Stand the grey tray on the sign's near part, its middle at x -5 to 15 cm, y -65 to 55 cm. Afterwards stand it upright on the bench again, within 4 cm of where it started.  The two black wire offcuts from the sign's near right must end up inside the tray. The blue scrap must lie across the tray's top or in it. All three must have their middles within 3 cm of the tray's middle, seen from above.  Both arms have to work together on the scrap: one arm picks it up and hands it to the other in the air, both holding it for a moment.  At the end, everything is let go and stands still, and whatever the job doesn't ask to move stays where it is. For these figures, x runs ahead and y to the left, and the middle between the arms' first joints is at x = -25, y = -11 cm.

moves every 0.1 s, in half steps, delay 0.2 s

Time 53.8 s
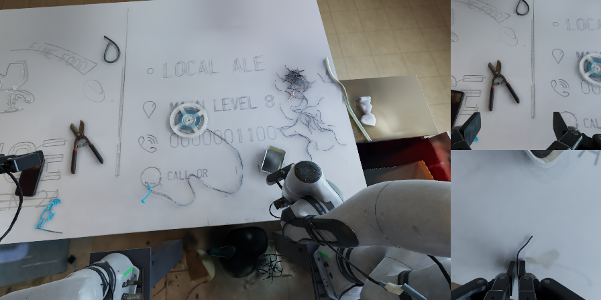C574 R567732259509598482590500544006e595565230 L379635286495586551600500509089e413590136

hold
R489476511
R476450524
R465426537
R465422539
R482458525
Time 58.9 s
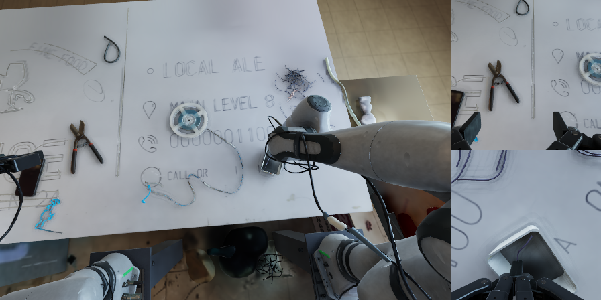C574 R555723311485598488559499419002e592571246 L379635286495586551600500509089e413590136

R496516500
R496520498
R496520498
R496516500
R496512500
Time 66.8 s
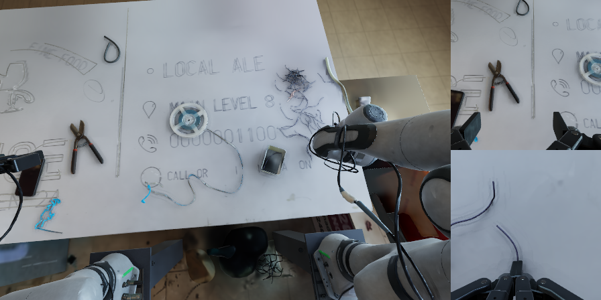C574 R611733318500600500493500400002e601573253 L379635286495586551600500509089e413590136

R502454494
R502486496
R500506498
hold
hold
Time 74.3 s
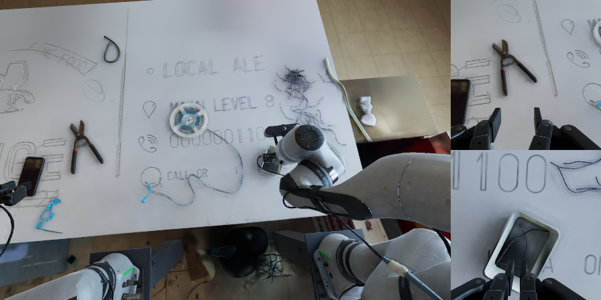C574 R554715302498599511599500515012e600565231 L356662270504587550600500492046e413593134

R485480507512466505500 L456550474500512500500
R485478507512464505500 L458552473500512502500
R483478507510464505500 L458550471498512502500
R483478507509466507500 L460550473500512500500
R483478507509466509500 L460552473498512500500e457482515
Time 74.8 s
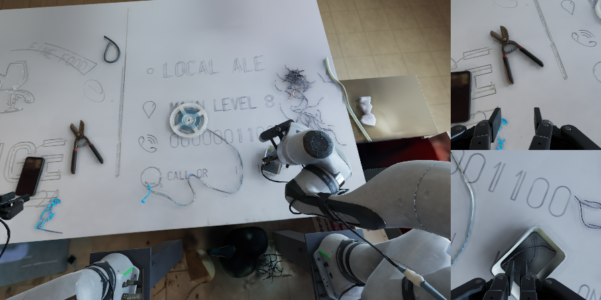C574 R551709305491598520589499546012e603563227 L346675263509587548598500481046e408588138

R482478505509464509500 L460552475500512500500
R484478505509464509500 L462552475500512500500
R481478507507466509500 L462552471500512500500
R483480507507466511500 L462554471498512502500
R481478507507464511500 L462554473498512502500
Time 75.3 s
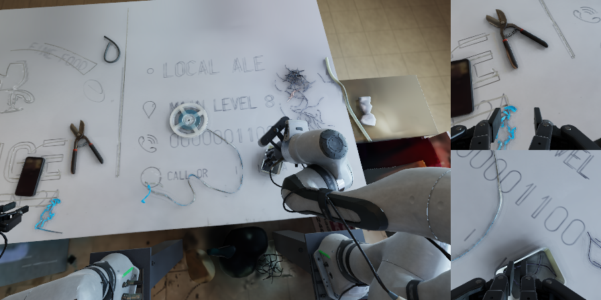C574 R546704307478595523571499570012e606563225 L337687257514587547596500472046e400584142

R481478507505464510500 L464556473498512500500
R481478507505464510500 L464556471500514500500
R483480507503470510500 L464556471500512500500
R485482507501476510500 L464558471500510500500
R486486505501478508500 L468556473498510500500
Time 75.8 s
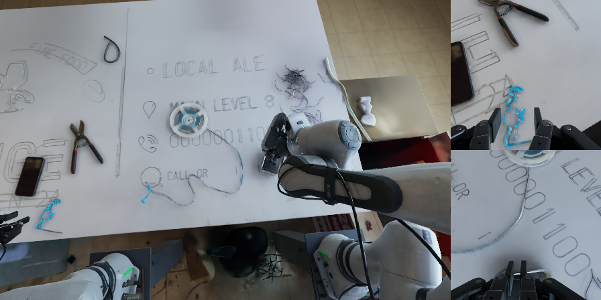C574 R542698308464591519545499589012e613563227 L328700249518588544592500461046e387580148

R490488503502486506500 L477540482498508500500
R496496500 L483532485e470514498
L485530483e476514494
L485532483
L489524491
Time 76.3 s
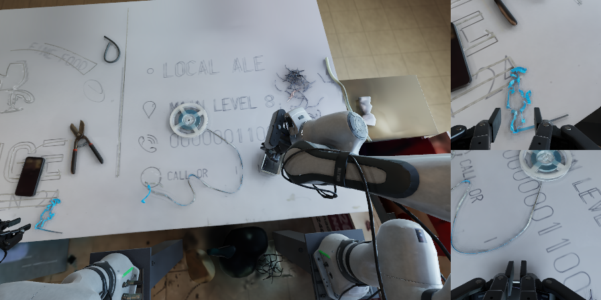C574 R540695310456588515532500595012e619564229 L321713242522588542589499455046e375581151

L491518493
L493514493
L493514493
L494514494
L494514496500502502500
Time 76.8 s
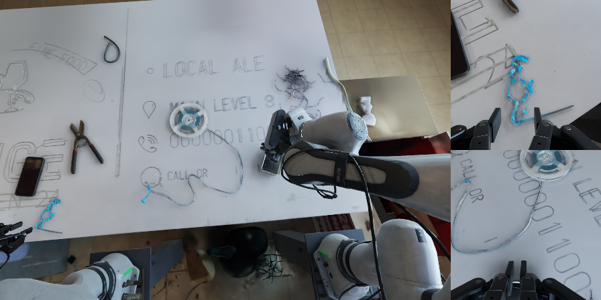C574 R539695309456588515531500595012e619564229 L319718239522588542589499455046e371584150

L492512495
L494508498
L498504500
hold
hold
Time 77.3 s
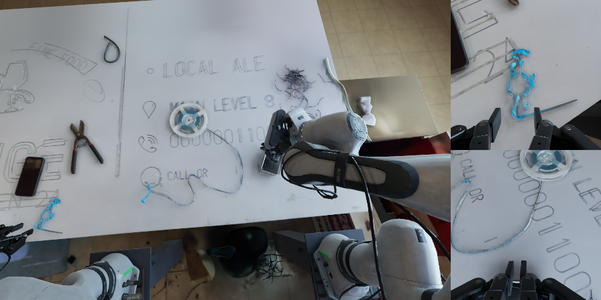C574 R540695309456588515531500595012e619564229 L318721238521588541589500455046e369584151

hold
R500500500500500500529 L502506502
R500500500500500500529 L502512502
R500500500500500500526 L504516504502498498500
R500500500500500500518 L504514504
R500500500500500500509 L502514504
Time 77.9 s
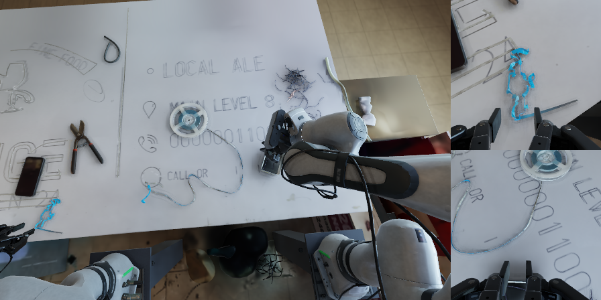C574 R540695309456588515532500595028e619564229 L318722238521588542589500455046e368585151

L502514504
L502510504
L500510504
L500510504
L501514508
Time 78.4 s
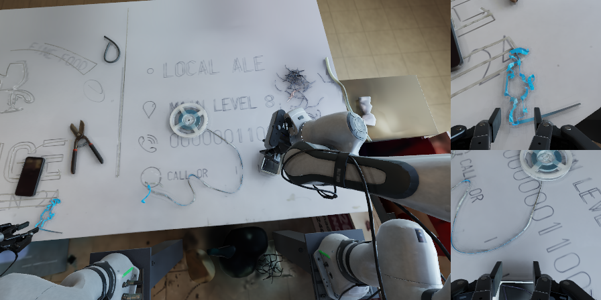C574 R540695309456588515532500595042e619564229 L319725239522588543589500455046e365586151

L501514508
L502514506
L502514506
L501514508
L500508504
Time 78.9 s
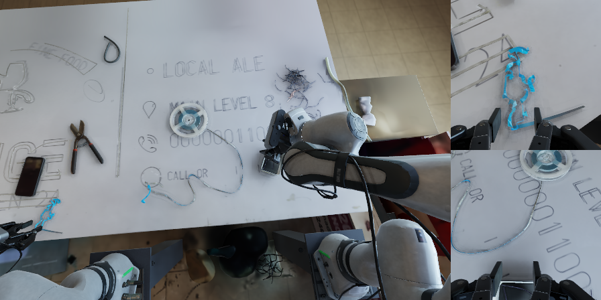C574 R540695309456588515532500595042e619564229 L320728241522588542589500455046e362588152

L500506504
L500506502
L502508504
L500508504
L498504502
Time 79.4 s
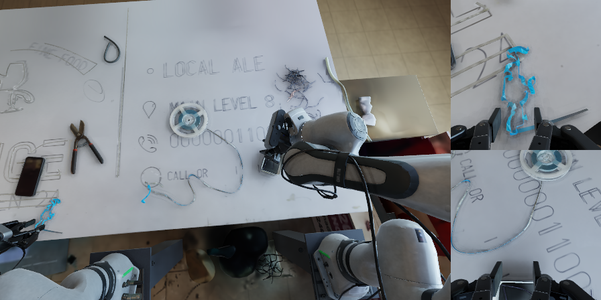C574 R540695309456588515532500595042e619564229 L320730242522588542589500455046e360589153

hold
hold
hold
hold
L500500500500498500460
L500500500500500500460
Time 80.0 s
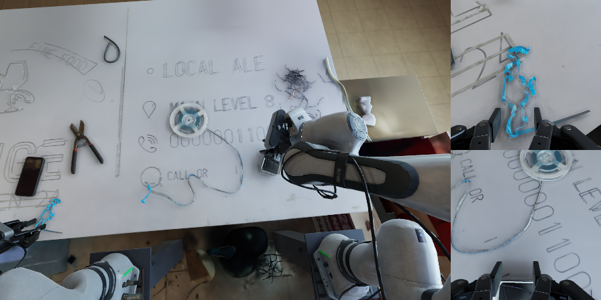C574 R540695309456588515532500595042e619564229 L320731242522588543589500455046e359589154

L500500500500500500460
L502500500500500500467
L500500500500500500478
L500500500500500500481
L500480500500500500481
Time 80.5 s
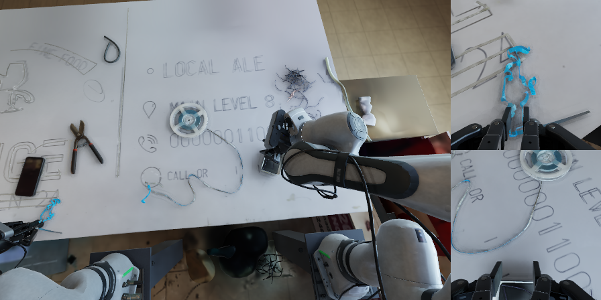C574 R540695309456588515532500595042e619564229 L320731242522588543590500455019e359589153

L500462500500500500481
L502440496
L504432494
L504432498
L504440498
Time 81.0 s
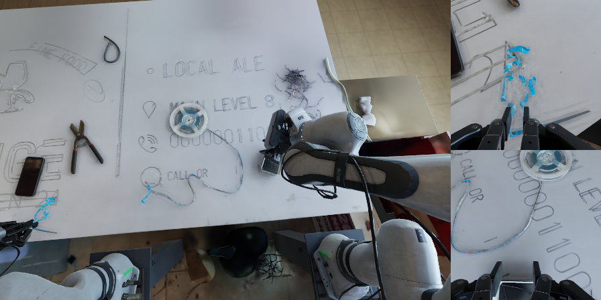C574 R540695309456588515532500595042e619564229 L320723243521588543590500455019e365586152

L504468498
L504490500
L504502500
hold
hold
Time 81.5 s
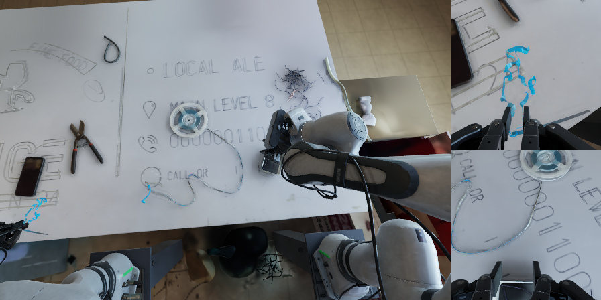C574 R540695309456588515532500595042e619564229 L320714242522588542589500455019e374583150

hold
L496496504e500496504
L485484517498504506490e496486520
L469466536495508510490e492472546
L461448563491512513490e490456575
L460432595489518517490e492446600
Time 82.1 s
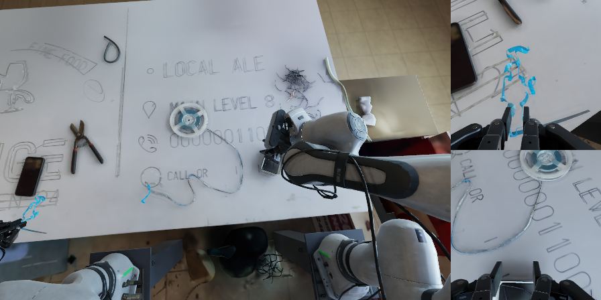C574 R540695309456588515532500595042e619564229 L318711244520588542589502454019e374581153

L474416630490522519490e501444614
L503406667492526521490e514446628
L546402700496532520490e531450639
L602410729499538518490e548458648
L665424744499544514490e566468654
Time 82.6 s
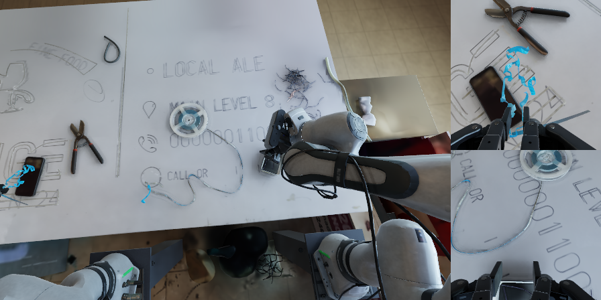C574 R540695309456588515532500595042e619564229 L314691277511593534576514437019e375570178

L734446739501548510490e585482647
L654474635500528504490e557494585
L688494613500530500490e564502577
L770504608500546496490e578510574
L753506601500532494490e573510568
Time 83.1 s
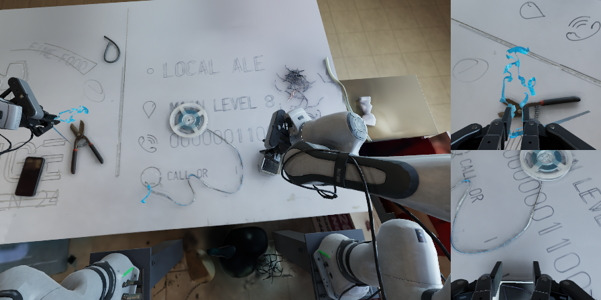C574 R540695309456588515532500595042e619564229 L357677329512595530549520415019e390564210

L753546568494528498490e592522584
L784544515493542487490e588526555
L768524509493532485490e569520536
L749564492494526494490e588534549
L746566437487536485490e576534532
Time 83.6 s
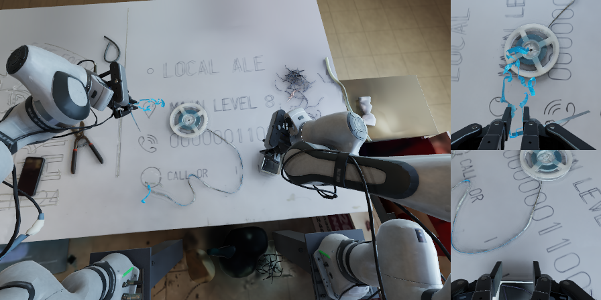C574 R540695309456588515532500595042e619564229 L433682345529594519515516402019e409567224

L734532440489526483490e559522515
L704560438493520493490e572534522
L670554409485526489490e555530516
L731548368481528482490e566532505
L672554401491516491490e564534505
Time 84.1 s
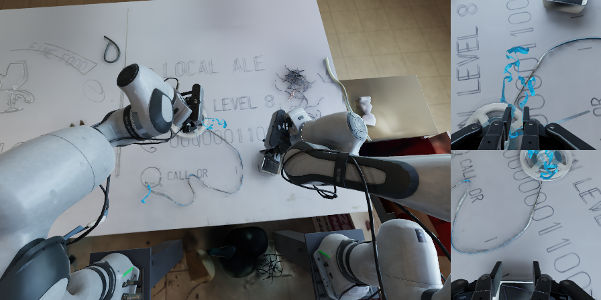C574 R540695309456588515532500595042e619564229 L487697330541591502491506401019e428575232

L572530450493508493490e528518506
L517496487496504496490e500502504
L500496498
hold
hold
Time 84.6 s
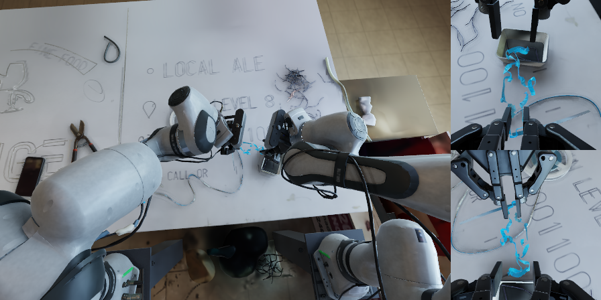C574 R540695309456588515532500595042e619564229 L517704313547588490480500402019e438580233

hold
hold
R489516507
R481530513
R477532516
R481524511
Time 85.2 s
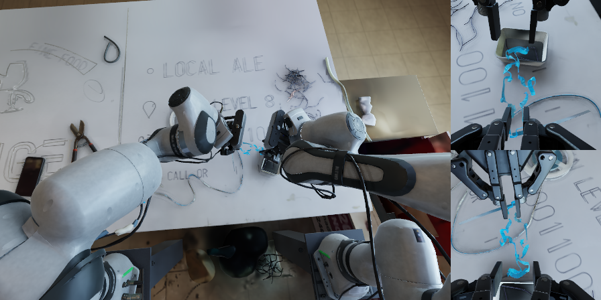C574 R539697310456588514532501595042e616564230 L517704312547588490480500402019e438580233

R490520505
R492518505
R490514505
R490512503
R494512502
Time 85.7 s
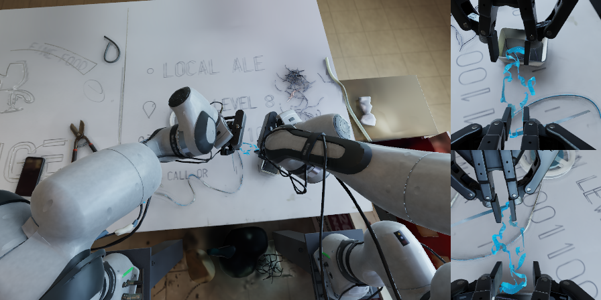C574 R535702312456588515532500595042e600564231 L517704312547588490480500402019e438580233

R492512503
R492512503
R494508502
hold
hold
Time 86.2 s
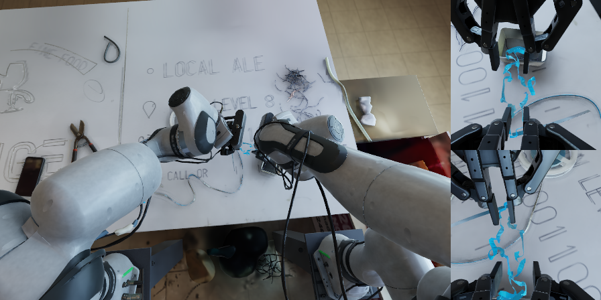C574 R533706312456589515532500595042e586567226 L517704312546588490480500402019e438580233

hold
hold
hold
hold
hold
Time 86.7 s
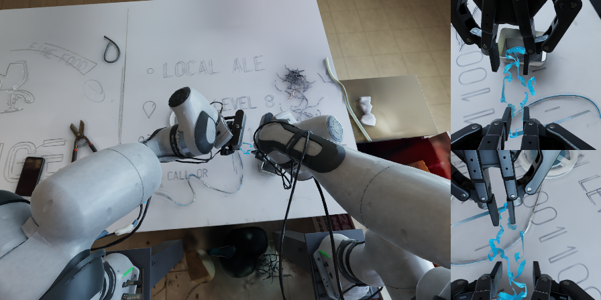C574 R533706312456588515532500595042e585567226 L517704312546588490480500402019e438580233

R500500500500498500460
R500498500500498500460
R500498500500500500461
R500500500500500500470
R502500502500500498479
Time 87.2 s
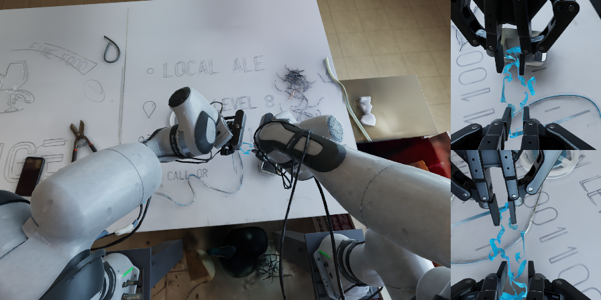C574 R533706312455588514531500595025e586567226 L517704312546588490480500402019e438580233

R502500502500500498479
R502500502500500498479
hold
hold
hold
